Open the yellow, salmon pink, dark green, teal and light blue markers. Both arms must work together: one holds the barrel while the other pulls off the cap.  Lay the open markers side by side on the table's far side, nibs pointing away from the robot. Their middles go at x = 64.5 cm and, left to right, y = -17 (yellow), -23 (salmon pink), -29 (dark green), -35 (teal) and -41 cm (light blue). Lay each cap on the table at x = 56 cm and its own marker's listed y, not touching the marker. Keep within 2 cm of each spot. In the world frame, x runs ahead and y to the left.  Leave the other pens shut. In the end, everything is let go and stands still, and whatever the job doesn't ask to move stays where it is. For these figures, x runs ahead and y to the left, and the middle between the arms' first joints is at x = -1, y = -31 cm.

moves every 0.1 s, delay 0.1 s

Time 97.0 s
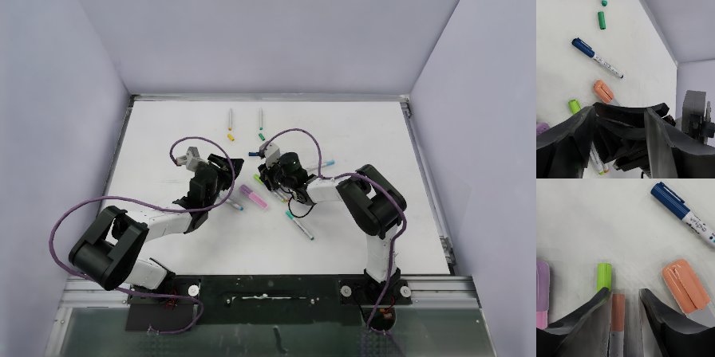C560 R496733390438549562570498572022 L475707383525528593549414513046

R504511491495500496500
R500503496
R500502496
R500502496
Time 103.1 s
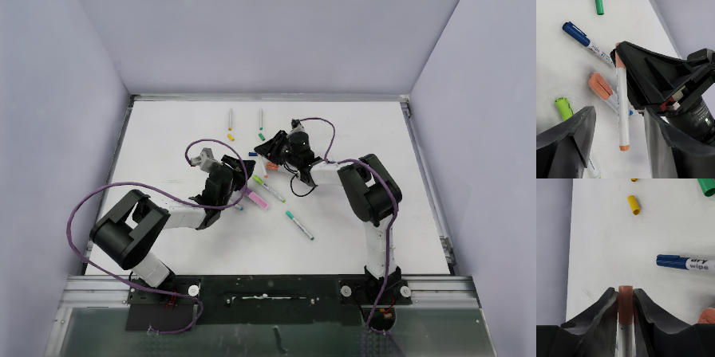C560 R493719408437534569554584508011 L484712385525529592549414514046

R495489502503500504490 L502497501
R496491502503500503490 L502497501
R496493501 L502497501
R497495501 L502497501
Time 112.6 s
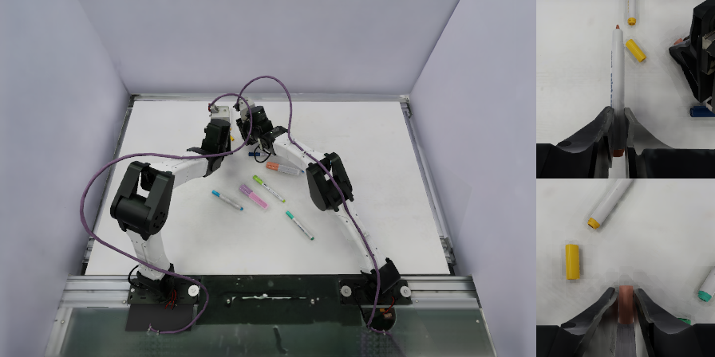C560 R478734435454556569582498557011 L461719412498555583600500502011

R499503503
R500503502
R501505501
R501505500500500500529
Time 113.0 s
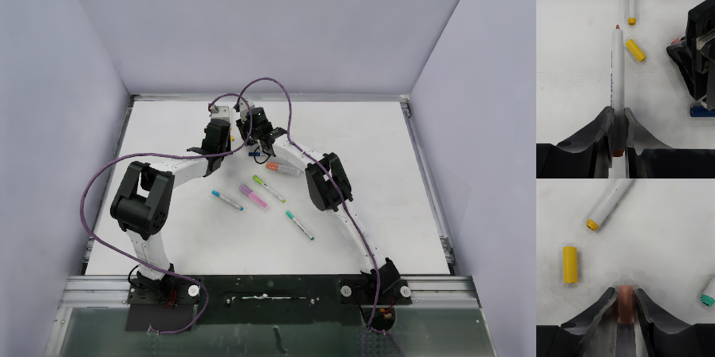C560 R478735435453555569582498557011 L461719412498555583600500502011

R501504500500500500529
R501504499500500500527
R502504499
R502504499
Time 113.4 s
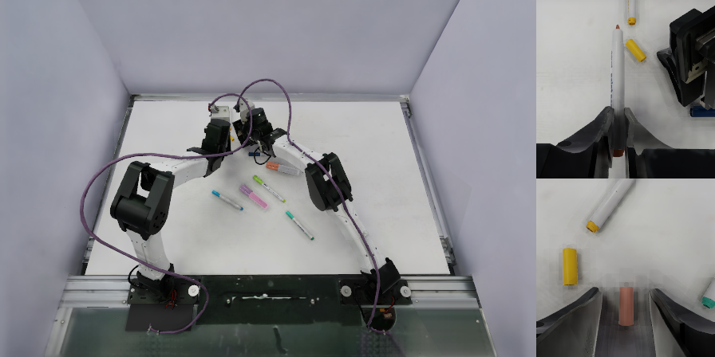C560 R477735436453554570582498557039 L461719412498555583600500502011

R503504498
R503504498
R503502498
R503500498
R502487498500500500500
R502474499502500501500
R501459500504500503500
R501444500506500504500
R501435501507500505500
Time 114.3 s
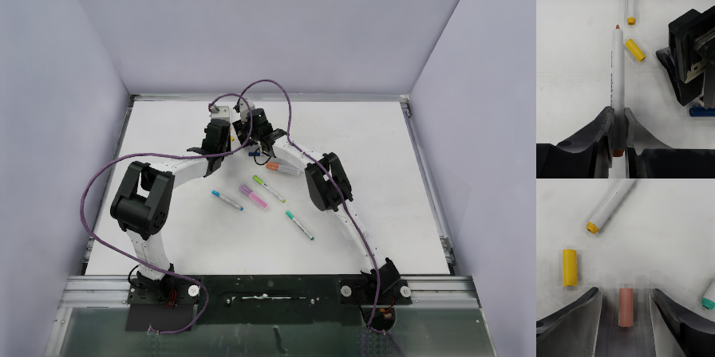C560 R477735436453553570582498557039 L461719412498555583600500502011

R502429497508500506500
R505429492508500506500
R512443479506500505500
R516453471505500504500
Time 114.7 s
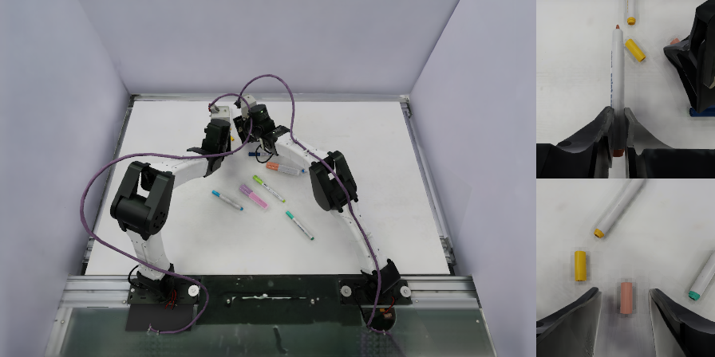C560 R479727433452551571582498557039 L461719412498555583600500502011

R516460471505499504500
R514460471506499505521
R513460470507499505521
R515463465506499505515
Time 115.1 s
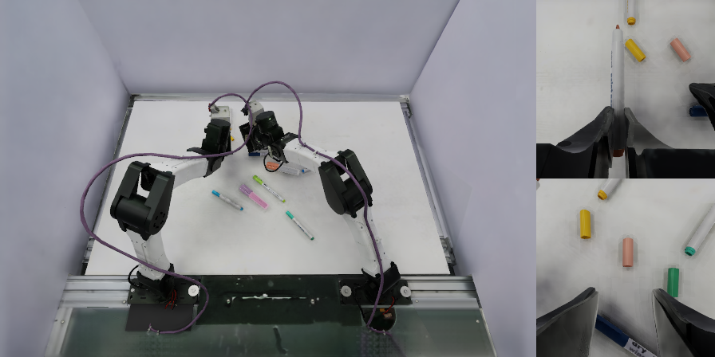C560 R486725423453553570582498557052 L461719412498555583600500502011

R509462475507499505500
R508461476507499505500 L502499504
R510464475507499505500 L503499508
R517470465505499504500 L505498512
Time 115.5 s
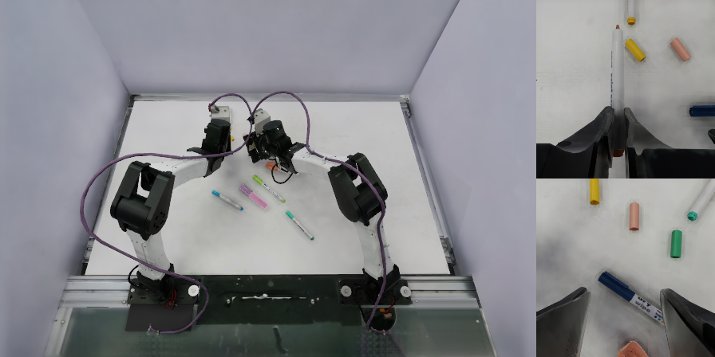C560 R491724413452553570582498558060 L461719412498555583600500502011

R512470473505499504500 L505495512
R510468475505499505500 L510489522
R511469474505499505500 L514487530
R517476464504499504500 L518487538
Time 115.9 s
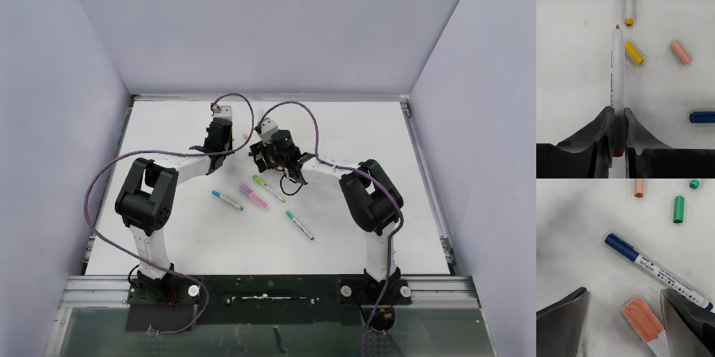C560 R496723402451553570581498559060 L462721416498556583600500502011

R512476472504499504500 L513491529
R510474473504499504500 L512494528
R511476473504499504500 L513494530
R517481464503499503500 L518492539
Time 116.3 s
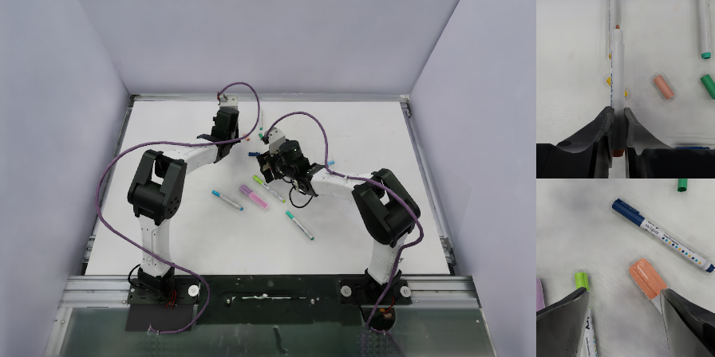C560 R502722392451553569580497560060 L467719426499554584600500502011

R513481472503499503500 L513493530
R512480473503500504500 L512495528
R513482471503500504500 L512495528
R518487462501500503500 L516493536
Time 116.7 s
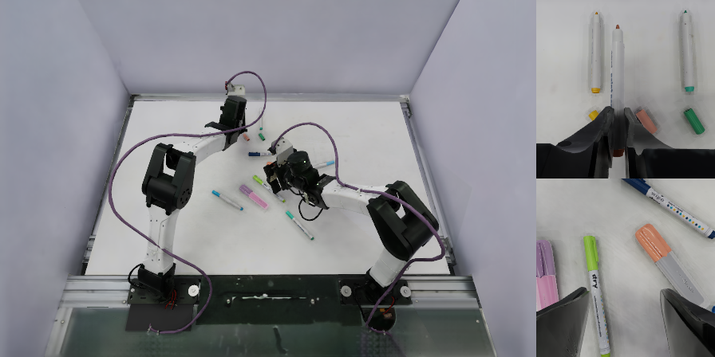C560 R507721382450553568579497561060 L473718437499554584600500501011

R513485471501500503500 L512494527
R513484473502500503500 L508499518497499501490
R516489470 L505502513496499501490
R522496459498500501500 L506500516
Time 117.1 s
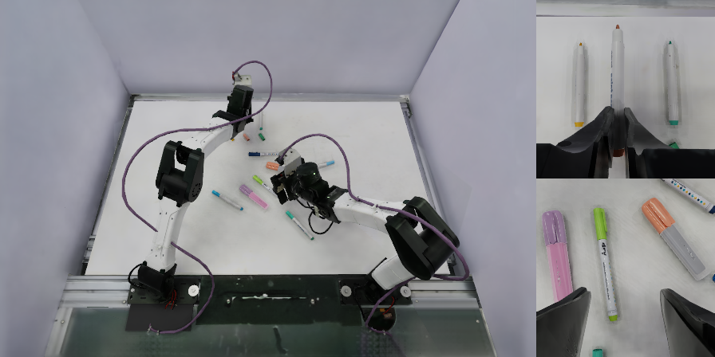C560 R512719373449552569579496562060 L477718447499554584600500501011

R516494468 L504499513
R516494469 L501505506
R518498466 L499509500
R524504457496500499500 L499512500
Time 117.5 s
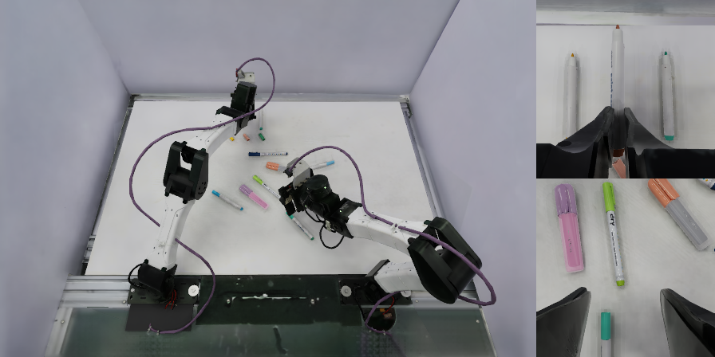C560 R517718363447551568578496563060 L479720451499555584600500501011

R519501467497501499500 L499509501
R519500468497501499500 L499515501
R521505465496501498500 L499520501
R525509458495501498500 L499523501
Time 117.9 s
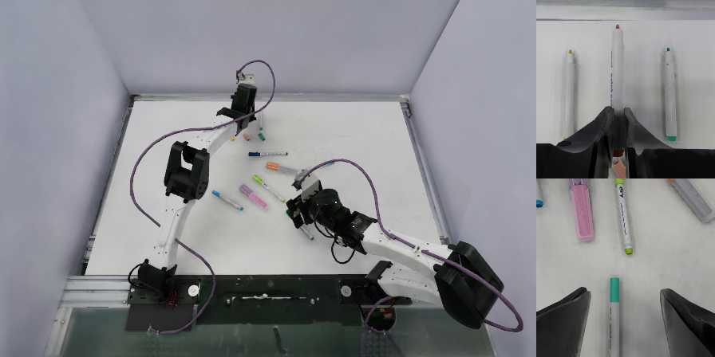C560 R522717353446550568577496564060 L479723451499556583600501501011

R521506468495502498500 L499518501
R519509474495502498500 L499515502
R518514477494502497500 L500511503
R517517477494502497500 L500509503
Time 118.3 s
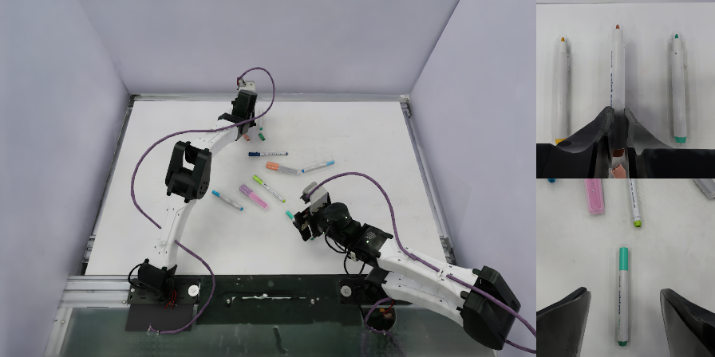C560 R526716344445550567576497564060 L479729450499557582600501501011

R513517483495502498500 L500510502
R509517490496502498500 L499510501
R507518494496503498500 L499508502
R505515496497502499500 L500507502
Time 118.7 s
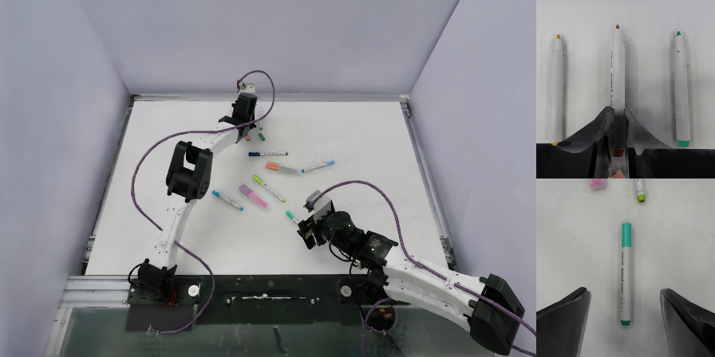C560 R529721339447553566576497565060 L479732450499556583600501501011

R502511498 L500506502
R500509500 L499507501
R500507500 L499507501
R499505501 L499507501
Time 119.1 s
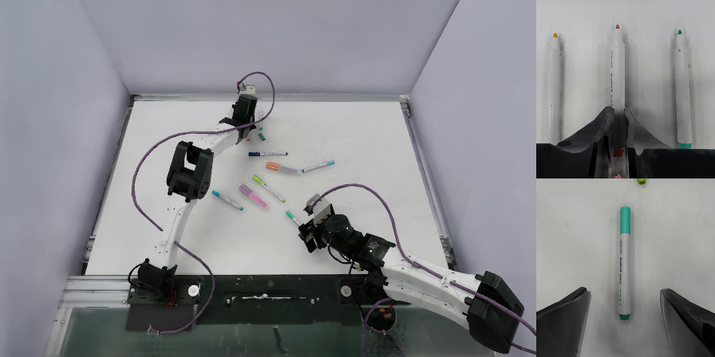C560 R530725338448556565576496564060 L479733450499556583600501501011

R499503501500502503500 L499507501
R499502501 L499506501
L499504500
L499503501
